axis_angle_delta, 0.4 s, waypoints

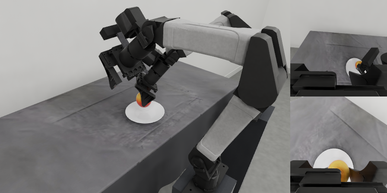R 383 78 60, 46 40 -79, 67 -74 1, 64. L 340 245 235, 75 -2 -67, -2 -100 1, 74. Camera -105 647 557, 55 -64 -54, -76 -65 0

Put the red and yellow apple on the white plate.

right position: -1.7 0.6 -1.2; rotation: 0.75 -0.13 0.65 1.5; gripper: 2.4
left position: 0.0 0.0 0.0
